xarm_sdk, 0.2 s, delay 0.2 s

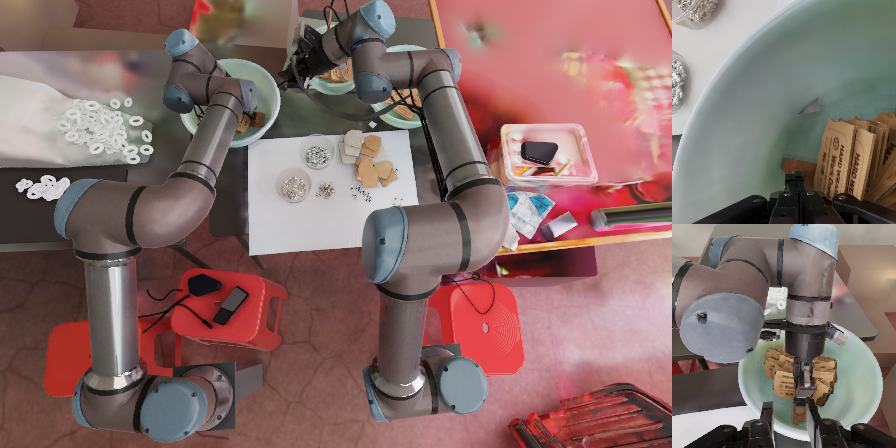R 759 46 273, 9 70 -71, 99 -14 -1, 30. L 808 164 52, -9 -42 -90, 10 90 -43, 1. Camera 108 -6 1108, 29 -6 -95, -8 -100 4
right.set_servo_cartesian([759.5, 45.7, 273.4, -179.5, -44.9, 81.9])
right.set_gripper_position(287)
left.set_servo_cartesian([807.6, 164.2, 52.0, -154.4, -2.4, 172.4])
left.set_gripper_position(9)

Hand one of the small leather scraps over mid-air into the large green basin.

right.set_servo_cartesian([759.2, 45.6, 273.2, -179.5, -44.9, 81.9])
right.set_gripper_position(282)
left.set_servo_cartesian([808.7, 164.9, 46.6, -155.4, -2.5, 172.4])
left.set_gripper_position(1)
